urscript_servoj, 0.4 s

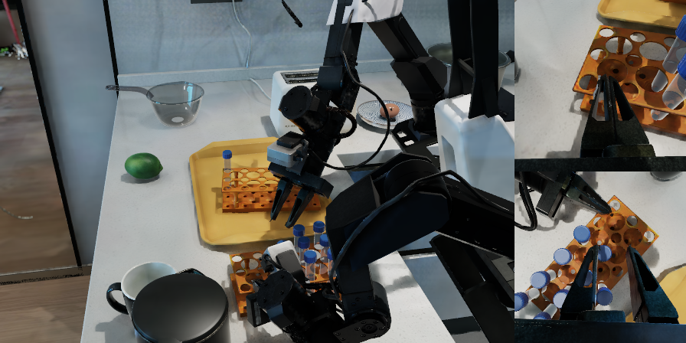R joints 48 125 -79 -12 -10 -10, 380 57 155, 46 49 -74, 73 -68 1, 25. L joints -9 140 -52 -69 -52 34, 430 120 67, 38 -88 -30, -92 -39 -4, 0. Camera 491 745 658, -8 -85 -51, -100 10 0
servoj([0.8384, 2.1795, -1.3754, -0.2070, -0.1659, -0.1685]) # right
rq_move(192) # right
servoj([-0.1533, 2.4403, -0.9146, -1.2130, -0.9028, 0.5925]) # left
rq_move(255) # left

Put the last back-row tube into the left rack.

servoj([0.6230, 1.9765, -1.1522, -0.2372, -0.0273, -0.2388]) # right
rq_move(193) # right
servoj([-0.1499, 2.4593, -0.9068, -1.1889, -0.8927, 0.5907]) # left
